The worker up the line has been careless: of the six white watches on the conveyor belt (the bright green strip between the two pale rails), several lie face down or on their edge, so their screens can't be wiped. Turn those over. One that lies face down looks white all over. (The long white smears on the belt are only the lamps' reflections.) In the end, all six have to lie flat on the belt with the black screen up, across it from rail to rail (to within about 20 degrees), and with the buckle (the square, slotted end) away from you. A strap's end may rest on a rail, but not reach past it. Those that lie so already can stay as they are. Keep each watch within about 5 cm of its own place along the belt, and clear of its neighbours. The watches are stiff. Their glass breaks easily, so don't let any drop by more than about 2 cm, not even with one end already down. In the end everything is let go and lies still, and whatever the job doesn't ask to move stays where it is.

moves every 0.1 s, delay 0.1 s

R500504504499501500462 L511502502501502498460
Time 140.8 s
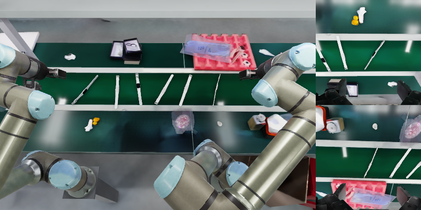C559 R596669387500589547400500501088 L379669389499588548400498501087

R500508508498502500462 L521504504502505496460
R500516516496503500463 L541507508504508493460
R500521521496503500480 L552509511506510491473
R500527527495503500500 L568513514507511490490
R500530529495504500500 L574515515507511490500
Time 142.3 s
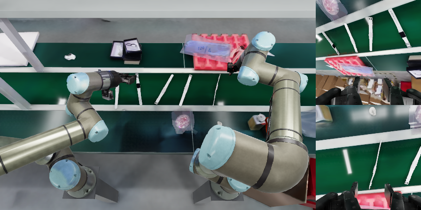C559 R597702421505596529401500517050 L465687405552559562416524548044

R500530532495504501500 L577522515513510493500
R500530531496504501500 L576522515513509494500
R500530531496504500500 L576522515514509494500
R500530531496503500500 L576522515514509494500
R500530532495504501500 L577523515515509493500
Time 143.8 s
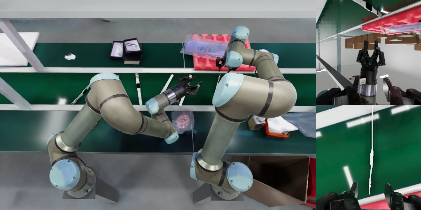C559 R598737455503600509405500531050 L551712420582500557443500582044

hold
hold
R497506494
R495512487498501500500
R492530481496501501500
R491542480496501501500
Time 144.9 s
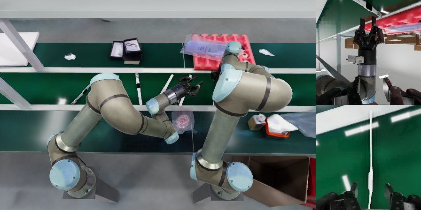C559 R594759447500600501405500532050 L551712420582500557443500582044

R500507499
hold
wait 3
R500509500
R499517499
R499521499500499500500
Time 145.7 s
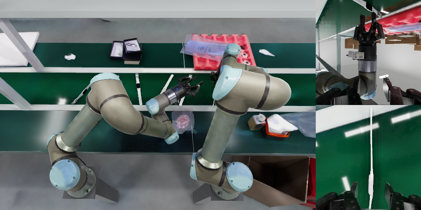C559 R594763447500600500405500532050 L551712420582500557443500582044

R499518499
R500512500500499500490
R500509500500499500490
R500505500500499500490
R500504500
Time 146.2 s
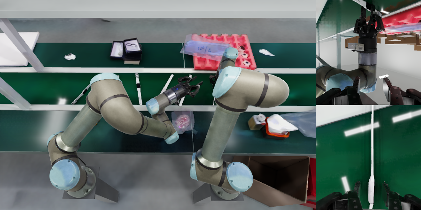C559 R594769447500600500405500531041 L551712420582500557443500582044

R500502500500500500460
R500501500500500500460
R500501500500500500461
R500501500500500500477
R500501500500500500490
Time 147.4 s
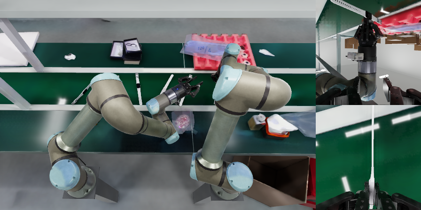C559 R593762447500600500405500531010 L551713421582500557443500582044

R501420505500535500490 L510502506
R500421505501541500490 L513503507
R500430506501539500490 L515503509
R500439506501532500490 L515504509
R500458505500517500490 L511503507
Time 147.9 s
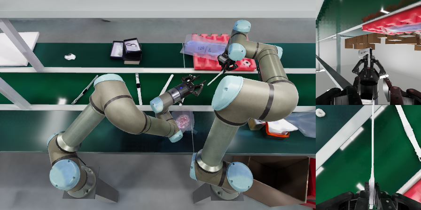C559 R594726448500600499434500575010 L557714423582500557443500582044

R500469503501507500490 L509502506
R499484502 L515501511
R500491501 L524501518
R500497501 L523501517500500500460
R500498500 L516501513500500500460
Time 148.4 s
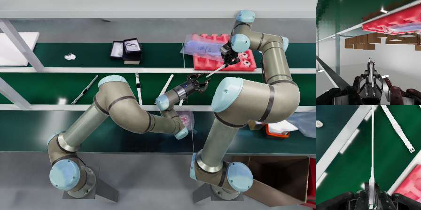C559 R594717449500600500442500582010 L565714428582500557443500582043

R500498500 L506500506500500500460
R500498500 L502500503500500500473
L499501500500500500489
L500500500
hold
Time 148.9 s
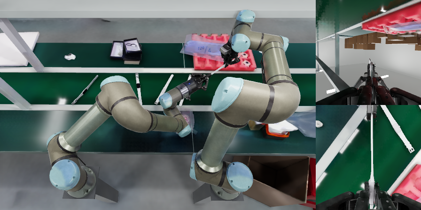C559 R594716450500600500442500582010 L568714430582500557443500582004

hold
R500499500500501500540 L500501500511500508496
R500499500499501500540 L500501500521500516496
R501499501499500500540 L500501500536500526496
R501499502500500500540 L500500500542500531496
R501500502500500500529 L500498500547500534496
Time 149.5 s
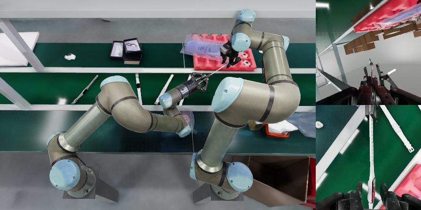C559 R594716450500600500443500582041 L568715430582500557447464577004

R502500501500500500516 L500499501547500534496
R502500501 L499497501547500534496
R502500501 L499497500548500534496
R501500501500500500482 L499497500541500529496
R500501500500500500482 L500497500534500524496
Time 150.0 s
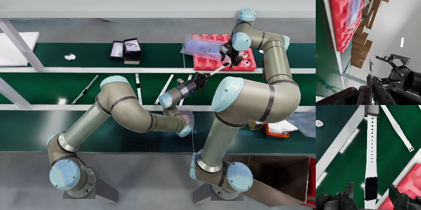C559 R595715450500600500443500582064 L568715431582500557484404523004

R500501500500500500482 L500498500518500513496
L500498500507500506496
L500497500
L500497500
L500497500
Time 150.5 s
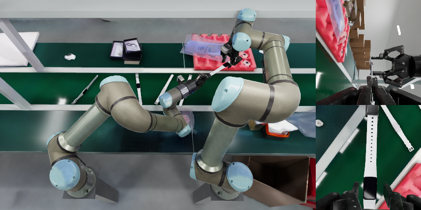C559 R595715450500600500443500582046 L568715431582501557501400501004

L500497500
L500498500
hold
hold
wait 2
R501502499500500500460 L500498500
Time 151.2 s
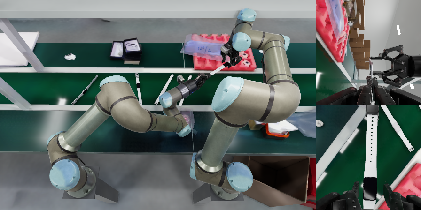C559 R595715450500600500443500582046 L568714431582501557500400501004

R501503498500500500460 L500498500
R501503498500500500460
R501500500500500500471
R501499500500500500477 L495500496500500500540
R501499500500500500477 L489500493500500500540
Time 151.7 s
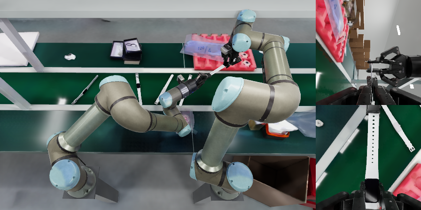C559 R595716450500600500443500582023 L568714431582501557500400501004

R501504501500500499477 L474500485501500500540
R500509500 L463501481500500500528
R498530500500485500490 L444501477500500500515
R497546500500470500490 L433501478
R496567501500449500490 L424500483
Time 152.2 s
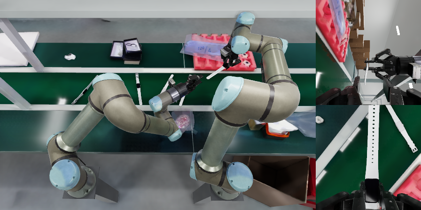C559 R595722450500600500435500576023 L551714423582500557500400500044

R496574501499440500490 L424500487
R497581500499442500490 L422500492
R497581500499452500490 L422501494
R498569499500474500490 L430501498
R498556499499489501490 L439501500
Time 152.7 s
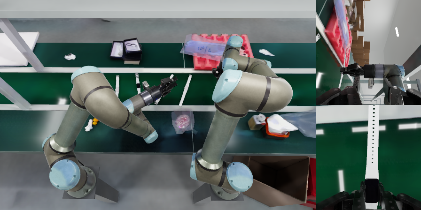C559 R594755450501600500400501505023 L516714419582500557500400500044

R499536499 L456500501
R499527500 L466500501
R500516500 L484500501
R499512499 L492501501
R499507499
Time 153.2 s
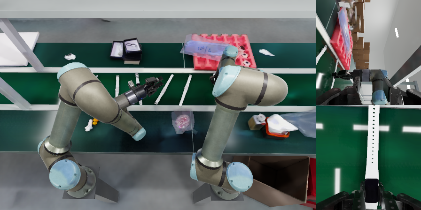C559 R594770450500600500400500500023 L500714420582500557500400500044

R499505499
R499503499500500500527
R499502499500500500527
R499502499500500500527
R500501500500500500518
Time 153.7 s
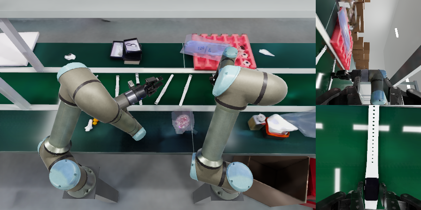C559 R594771450500600500400500500032 L500713420582500557500400500044

R500501500500500500505
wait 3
R498492500
R497483500
R486468499500502500500
R477459500501505500500
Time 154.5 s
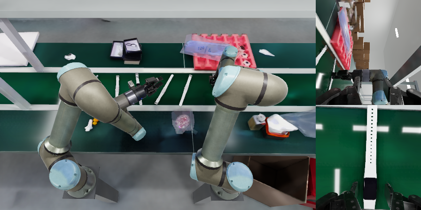C559 R593769450500600499400500500050 L500714420582500557500400500044

R457459499501508500500
R445465498501509500500
R433478497500509500500
R432486497500510500500
R431500497500510500500
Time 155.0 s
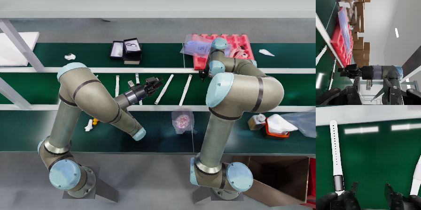C559 R574755449500600499401500512050 L500714420582500557500400500044

R432509496501510500500
R445521497500510500500
R458526498500510500500
R478527499500509500500
R488521500501507500500
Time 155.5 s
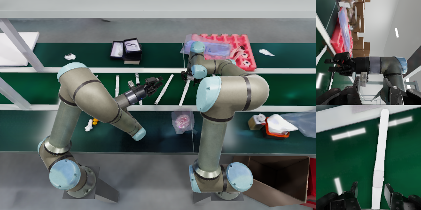C559 R546761448500600499404500529050 L500714420582500557500400500044

R497512500500504500500
R498505500
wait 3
R497505499
R494510498
R495514498
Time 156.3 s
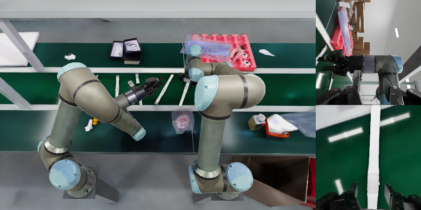C559 R543766448500600500406500533050 L500714420582500557500400500044

R497514498
R500511499
R500508499
R500504499
R500503499
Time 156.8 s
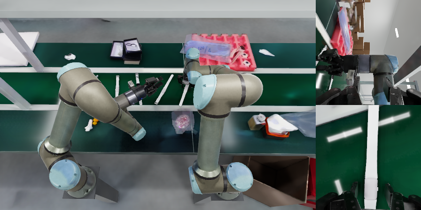C559 R542771448500600500406500533050 L500714420582500557500400500044

R500502499500500500460
R500501499500500500460
R500501499500500500460
R500500499500500500468
R500500499500500500477
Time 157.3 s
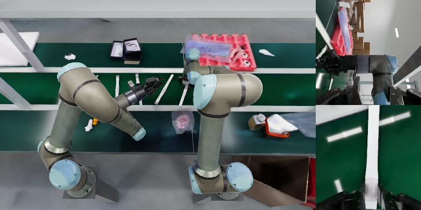C559 R542771447500600500406500533023 L500714420582500557500400500044

R500500500500500500477
R500500500500500500477
R500493500 L501500499
R500487499 L501501499
R500467500 L502501500
R500452502 L502500502
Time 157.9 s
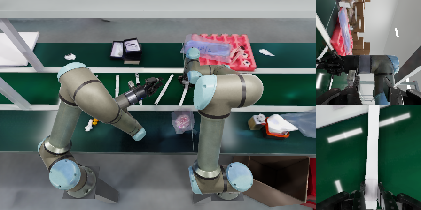C559 R542769447500600499406500533023 L500714420582500557500400500044

R500433504501509500490 L505499504
R500426504500519500490 L507499505
R500419505500533500490 L511500507
R500420505500540500490 L513500509
R500429506501538500490 L515500510
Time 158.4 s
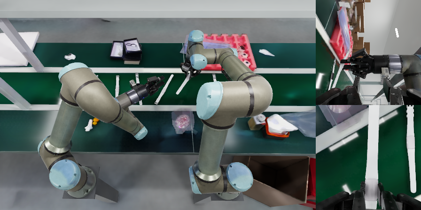C559 R542739448500600499418501558023 L503714422582500557500400500044

R501439506501531500490 L515500511
R501457505501517500490 L513500508
R501469504501507500490 L510500507
R501485502 L516499511
R501492502 L524499518
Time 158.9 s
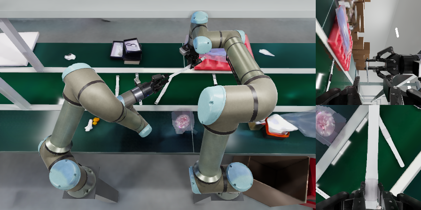C559 R542718450500600499443500582023 L508714426582500557500400500044

R501497501 L524499517500500500460
R501497501 L518500512500500500460
R501498501 L509500505500500500460
R501498501 L504500502500500500473
R500498501 L500500500500500500489
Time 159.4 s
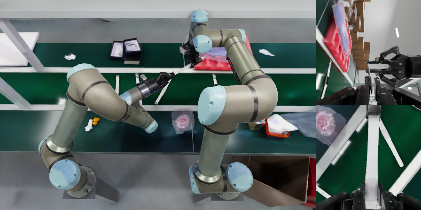C559 R542717450500600500443500582023 L516714431582500557500400500007

R500498501
hold
hold
hold
R501499500500500500540 L500500500488500491496
R501499500500500500540 L500500500476500482496
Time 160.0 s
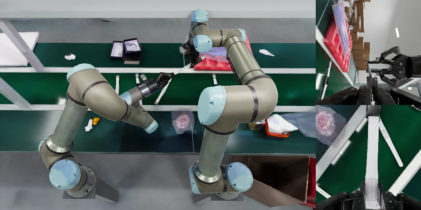C559 R542716450500600500442500582023 L516714431582500557500400500004

R501499501500500500540 L500500500459500469496
R501499501500500500531 L500499500451500464496
R501499501500500500518 L501499500445500460496
R502500501499500500505 L501499500445501460496
L500498500445500459496
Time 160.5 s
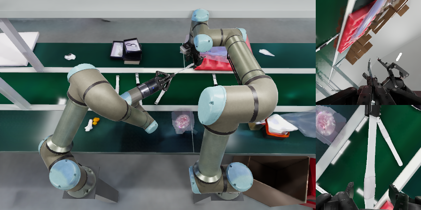C559 R543716450500600500443500582064 L516715431582500557461427557004

R502500501 L500498500445500459496
L500499501445500460496
L501500500445501460496
R500502500 L501500500445500460496
R500502500 L500499500445500460496
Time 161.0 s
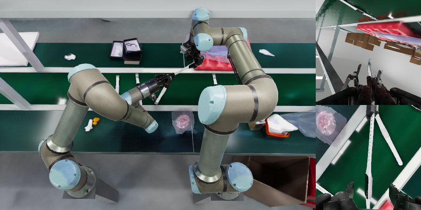C559 R543715451500600500443500582064 L516714431582500557447538576004

L500499500445500460496
L500499500445500460496
R500501500500500500482 L500499500453500466496
R500500500500500500482 L500499500461500472496
R500500500500500500482 L501498499479500484496
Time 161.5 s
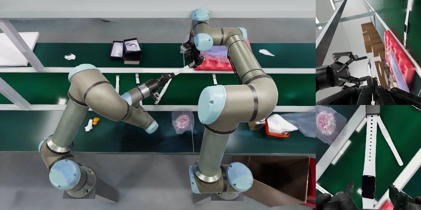C559 R543715451500600499443501582064 L516715431582500557487598518004

L501498499491500493496
L501498499
L500499500
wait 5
R501502497500501500494 L500498500
R503504495500501500494
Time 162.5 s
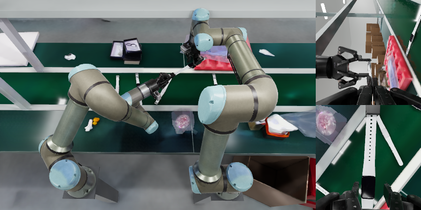C559 R543716451500600499443501582046 L516714431582500557500600500004

R503503496501501500460
R501500498501501500460
R500499499501500500460
R500499499500500500476
R500499499500500500477 L494500496500500500540
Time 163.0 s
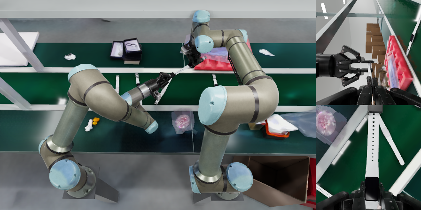C559 R544717450500600500444500583023 L516714431582500557500600500004

R500499499500500500477 L489500493500500500540
R500504501 L477500487500500500540
R499509501 L471500483500500500528
R498529501500485500490 L460500480500500500515
R497546502499470500490 L455499479
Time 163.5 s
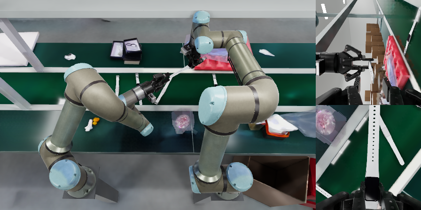C559 R544719450500600500442500582023 L508714426582500557500600500043

R496566502499448499490 L447499482
R496574502499439499490 L444499483501499500500
R497581501500441500490 L441500488
R498581500499452500490 L441500491
R498569500499474500490 L447500496500499500500
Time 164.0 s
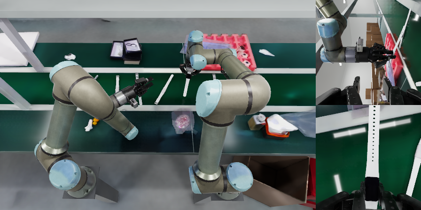C559 R543748451500600500401500516023 L483714419581500558500600500044

R499556499499489500490 L454500497
R499537499 L467499499
R499528498 L474499500500499500500
R500516499 L487499500
R500512499 L494500500
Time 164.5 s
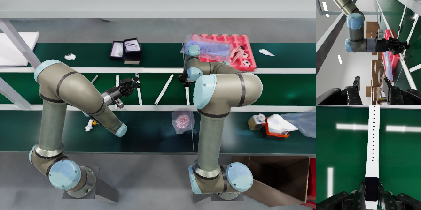C559 R543768451500600500400500500023 L466714419581500559500600500044

R500507499
R500506499
R500503499500500500527
R500503499500500500527
R499502499500500500527
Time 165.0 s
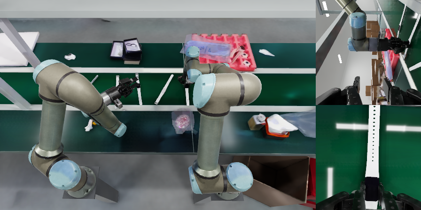C559 R543771451500600500400500500028 L465714419580500559500600500044

R499502499500500500518
R500501499499500500505
hold
hold
hold
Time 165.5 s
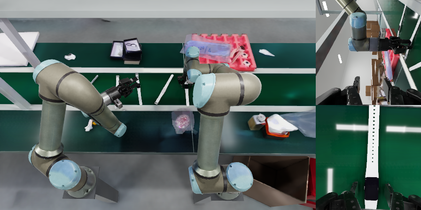C559 R543771451500600499400500500050 L465714419580500559500600500044

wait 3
R498491500
R497482500
R487466497501504500500
R478456495501507500500
R457458489501512500500
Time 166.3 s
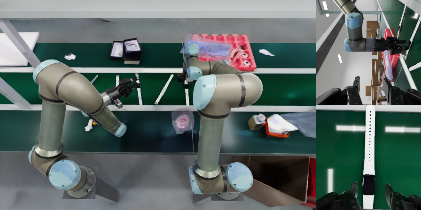C559 R540764450500600499400500503050 L465714419580500559500600500044

R444465486500514500500
R432486482500516500500
R431499483501516500500
R443519485501516500500
R457528489500516500500
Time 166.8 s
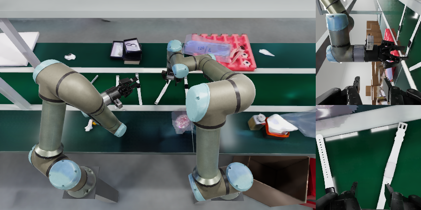C559 R517755445500600500403501523050 L465714419580500559500600500044

R479530494500514500500
R489525496500512500500
R498513499500507500500
R499506499
hold
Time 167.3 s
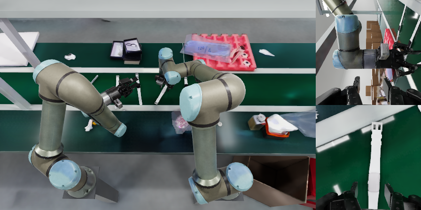C559 R505765442500600500409500542050 L465714419580500559500600500044

hold
hold
R496505499
R492510498
R492514499
R496514499500501500500
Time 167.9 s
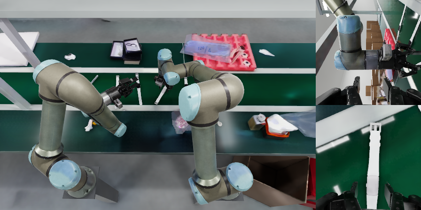C559 R504768442500600500410501543050 L465714419580500559500600500044

R499510500
R500508499
R500504499
R500503499
R500502499500500500460
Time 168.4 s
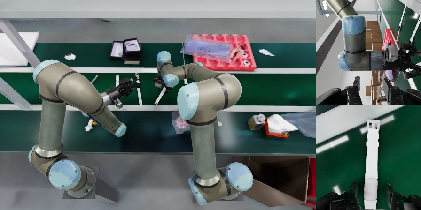C559 R503771442500600500410501543050 L465714419580500559500600500044

R500501499500500500460
R500501499500500500460
R500500499500500500468
R500499499500500500477
R500499500500500500477
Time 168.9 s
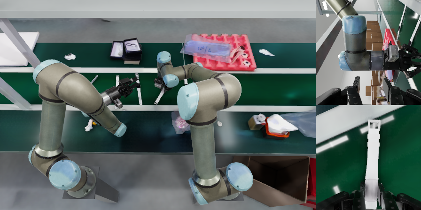C559 R503771442500600500410500543023 L465714419580500559500600500044

R500496499500500500477
R501493499 L501501500
R501483500
R500475501
R500465502501486500490
R501460503501471500490
